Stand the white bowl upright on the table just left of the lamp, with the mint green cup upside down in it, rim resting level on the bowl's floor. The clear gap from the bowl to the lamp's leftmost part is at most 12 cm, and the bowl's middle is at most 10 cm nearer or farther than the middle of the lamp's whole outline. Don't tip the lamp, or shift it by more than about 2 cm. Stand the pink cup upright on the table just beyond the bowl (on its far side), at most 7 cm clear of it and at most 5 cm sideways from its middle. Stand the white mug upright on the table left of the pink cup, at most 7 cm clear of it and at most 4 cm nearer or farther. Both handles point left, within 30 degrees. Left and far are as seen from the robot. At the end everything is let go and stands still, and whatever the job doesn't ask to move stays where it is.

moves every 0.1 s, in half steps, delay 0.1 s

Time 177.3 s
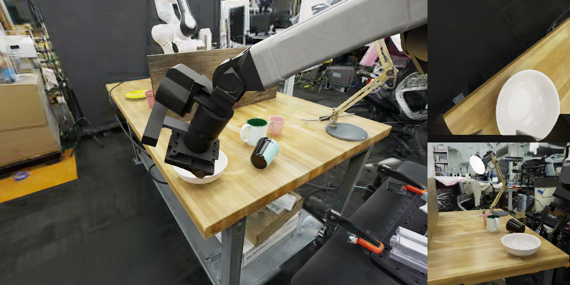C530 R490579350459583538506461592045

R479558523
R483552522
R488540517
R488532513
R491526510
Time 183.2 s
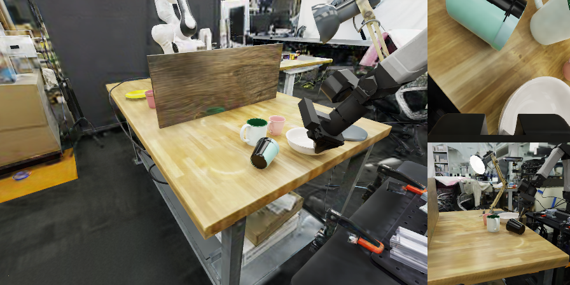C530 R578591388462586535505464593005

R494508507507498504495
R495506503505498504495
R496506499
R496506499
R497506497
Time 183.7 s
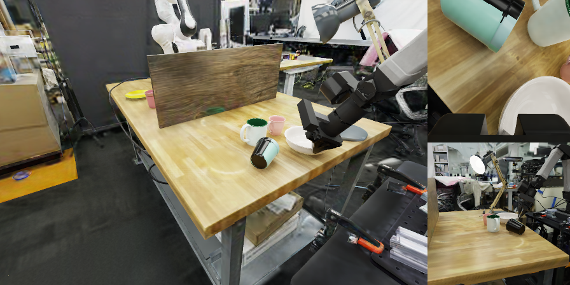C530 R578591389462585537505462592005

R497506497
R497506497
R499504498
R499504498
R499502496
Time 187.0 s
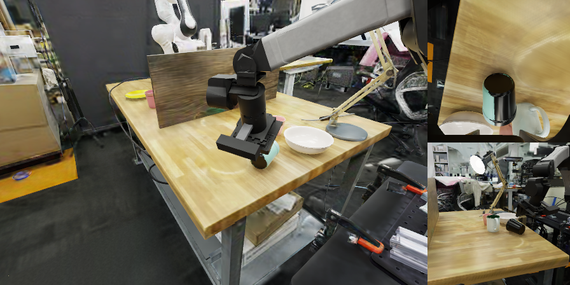C530 R535573380522591536414501551054

R501480517512498495500
R499480516509498497500
R500480515509498497500
R500480515509498497500
R500482515509498497500
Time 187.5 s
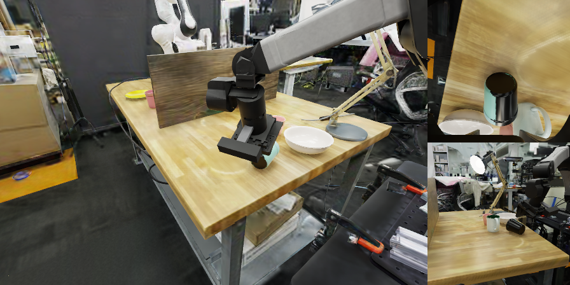C530 R535573380523590537414501551054

R498482514509498498500
R497486510506500500500
R496488507
R496492505
hold
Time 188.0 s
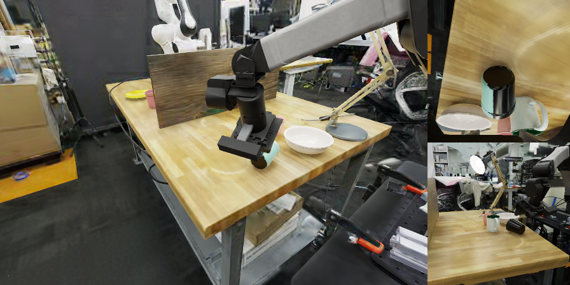C530 R535571382523588541413499550054

hold
hold
hold
R498510501499500502520
R495516503501500504520
R496536501501500504510
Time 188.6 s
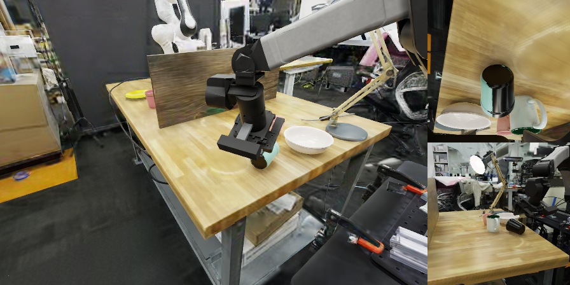C530 R535571382523588541413500550076

R496554499
R499572498
R499582498
R496582499
R494576500
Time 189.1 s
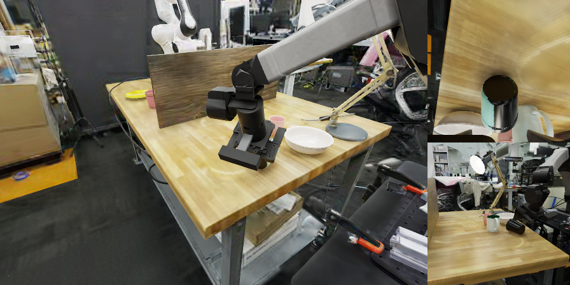C530 R536579382524588540413501550074

R494566500501500504500
R496558499
R496550499
R501546498
R501538498
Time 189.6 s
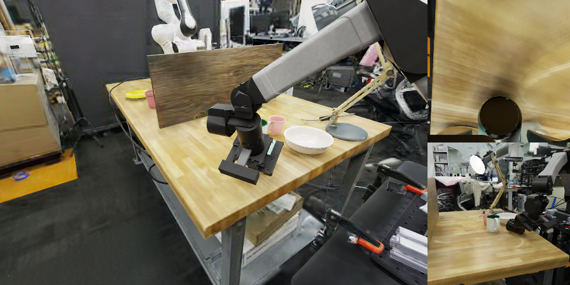C530 R535588382525588540413501550074

R501532496499500502500
R501526496
R501522496
R501520498
R499518498
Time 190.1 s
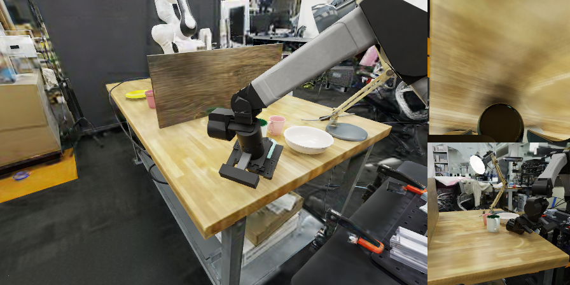C530 R536590381525588540413502550074

R499518498
R501518496
R503514497
R501508496
hold
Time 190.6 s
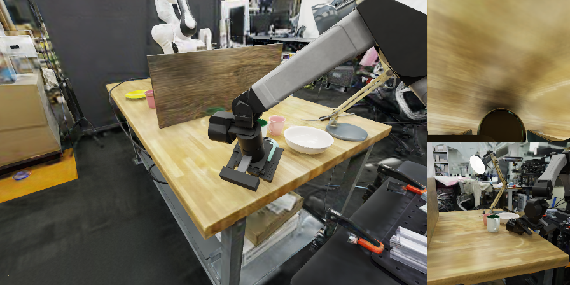C530 R536592381524588540413501550074

hold
hold
hold
hold
R501500498500500500472
R501500498500500500472
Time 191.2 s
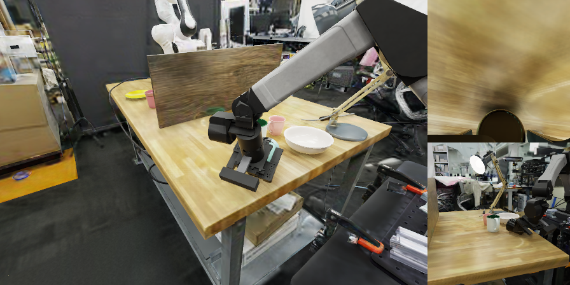C530 R536592381524588541413500550061

R500500500500500500485
R500500500500500500488
R500498500500500500488
R500500500500500500488
R498472499501500502490
R498446501503500505490
R501418498499504510490
R506392493493508515490
R507364496489518536490
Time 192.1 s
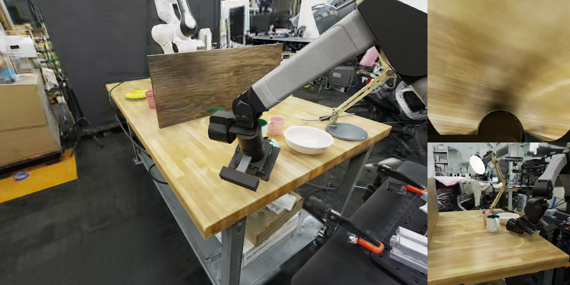C530 R536591381523589540413500550059

R508348500485528558490
R521354515479538575490
R536374519475542582490
R544408520470544585490
R537428522472544587490
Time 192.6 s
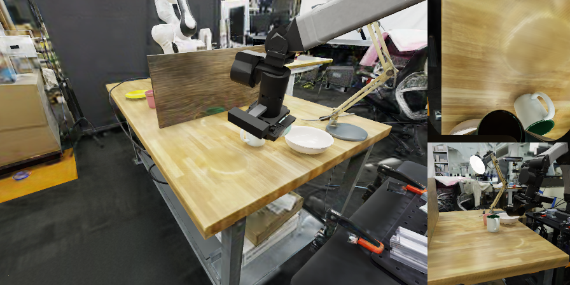C530 R543567385494596527433476570059

R528434525473542590490
R521430527474540592490
R517424532477540596490
R518422537479540596490
R521424542481538597490
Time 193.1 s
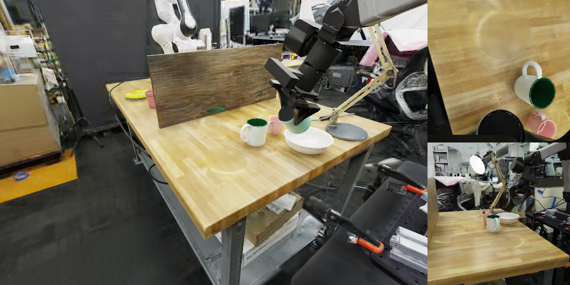C530 R556561392454587519475467591059

R522424544484538595490
R527438550484536593490
R528448552482536593490
R534464554484534587490
R540476556488532582490
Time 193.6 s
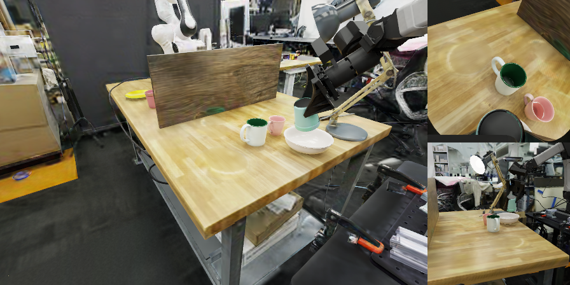C530 R568560400426562526517480596059

R535502550493526565490
R531530543498520549490
R517548526497510530490
R509554513499506518490
R501532511501502511490
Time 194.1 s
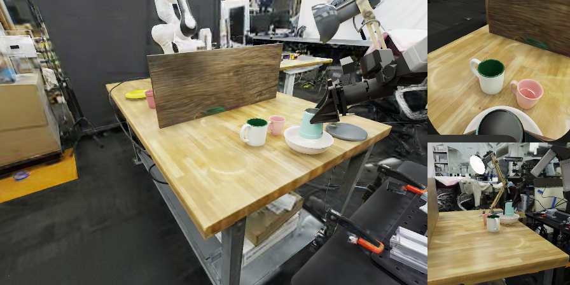C530 R577572405416540536540500592059

R500516508502500507490
R499496510505500506490
R501490511505500506490
R500490506
R501492504
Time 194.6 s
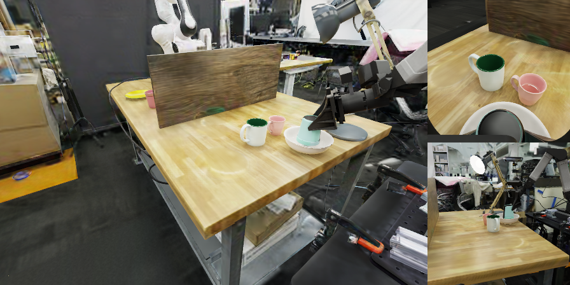C530 R577575406415538537540500592059

R501494502
R503494503
R501496502
hold
hold
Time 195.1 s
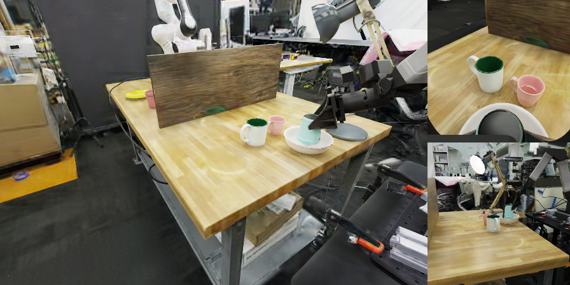C530 R577575406415537537540500592059

hold
hold
R500504506502500499490
R501508511504500499490
R500522513
R502530515
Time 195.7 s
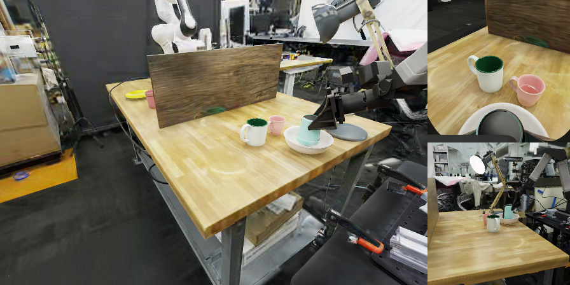C530 R577576407415537537540501592059

R500532513
R502528509
R503516505504500499490
R501510502
R502506501
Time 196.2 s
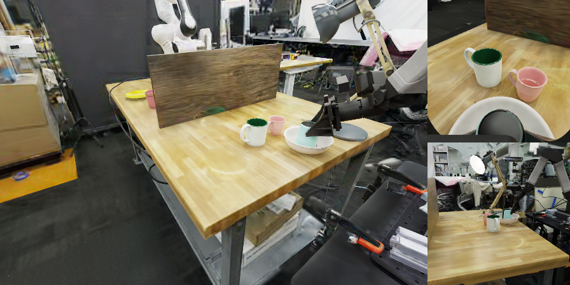C530 R577582408414536537540500592059

R502506501
R502506499
R502506499
R502506499
R502506499
R502506499
R502506499
R502506499
R502506499
R502506499
R502506499
R502506499
R502506499498500499516
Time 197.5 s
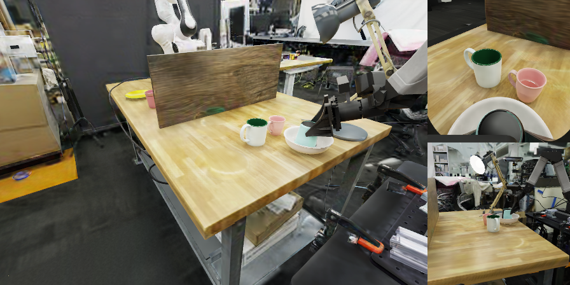C530 R577582408414536537540500592059

R502506499498500499516
R502506499496500499514
hold
R503472503504500499500
R506450502508500500500
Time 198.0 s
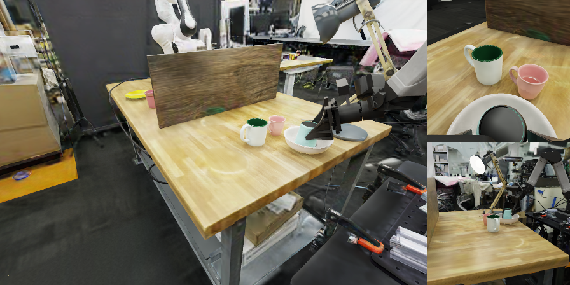C530 R577584407414537536539501592074

R516440494508498500500
R525432487506498500500
R534428479504496499500
R537430467501494502500
R538432463496496501500
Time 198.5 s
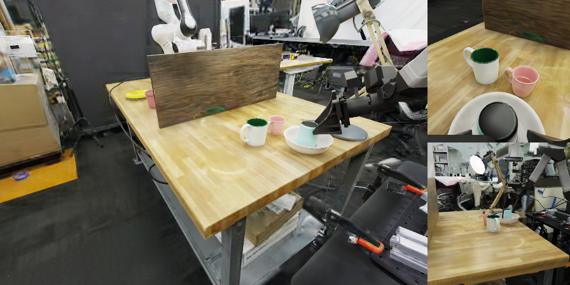C530 R584577406416538539542499591074

R540430464492500498500
R526438475481514488500
R512442487468528480500
R495436496462544468500
R479432494456558460500
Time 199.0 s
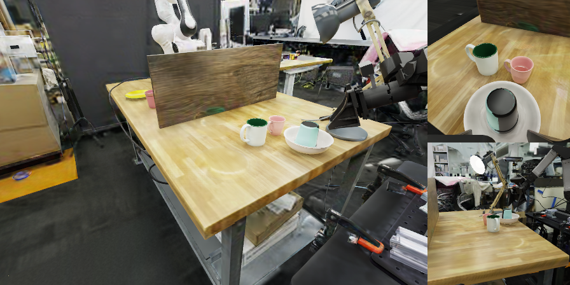C530 R590570401424552540551508586074

R471414477461568457500
R477398464467578457500
R484384457481576465500
R486374456494572473500
R489408467499552483500
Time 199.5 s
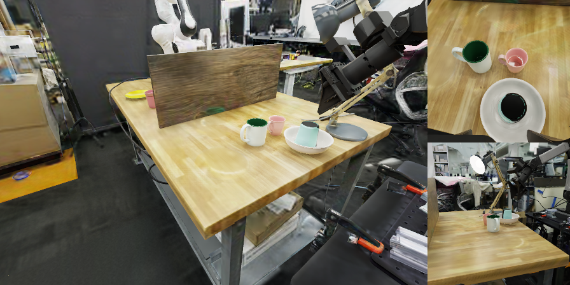C530 R580557395452574547574505567074

R487442479499536489500
R499470489497524495500
R504476495498516499500
R501472502501512502500
R496468505503508503500
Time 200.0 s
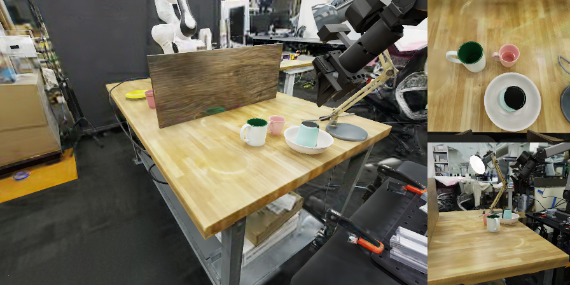C530 R578551391466579552583500555074

R494466507505506504500
R491466508505506506500
R491470508505504506500
R493482502
R496492499
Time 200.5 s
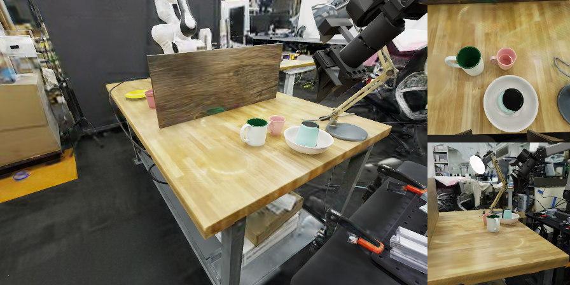C530 R578548392467577554585500552074

R497496495
R499496498
R500494500
R500494500
R499494502
R499494502
R499494502
R499496502
R500496500
R500496500
hold
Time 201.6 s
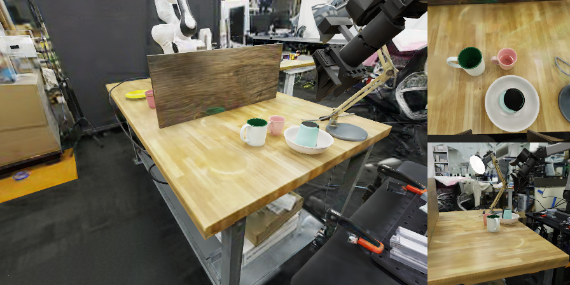C530 R578547392466577554585501552074

hold
hold
hold
hold
hold
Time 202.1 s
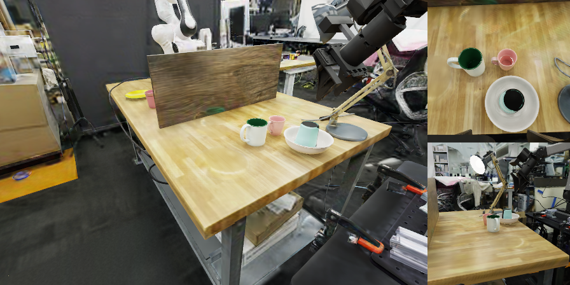C530 R578547392466577554585501552074

hold
hold
hold
hold
hold
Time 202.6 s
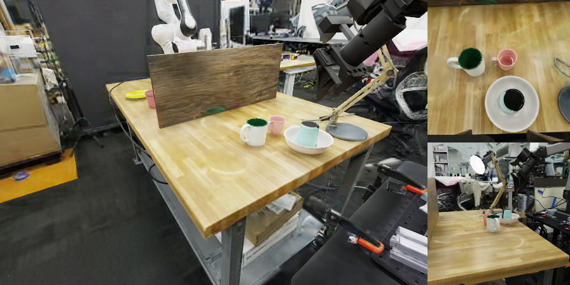C530 R578547392466577554585501552074

hold
hold
hold
hold
hold
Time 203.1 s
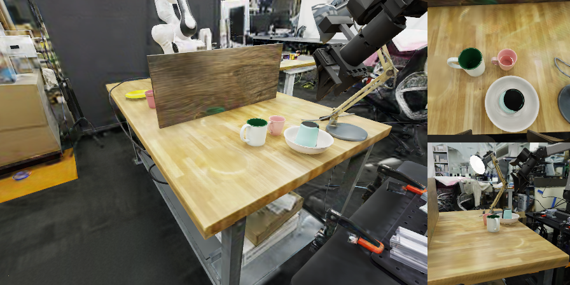C530 R578547392466577554585501552074

done
